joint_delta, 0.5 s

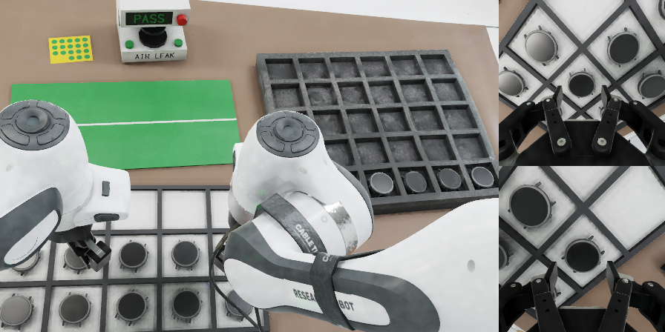R joints 25 -9 15 -149 4 141 -10, 328 -123 47, 0 1 -100, 74 -67 -1, 60. L joints -22 -12 -23 -150 -7 139 6, 325 133 50, 1 0 -100, -67 -75 0, 60. Camera 3 -1 858, 51 -15 -85, -4 -99 15

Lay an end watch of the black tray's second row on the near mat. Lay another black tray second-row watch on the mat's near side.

R497533507507480523530501 L502530496496515530499499
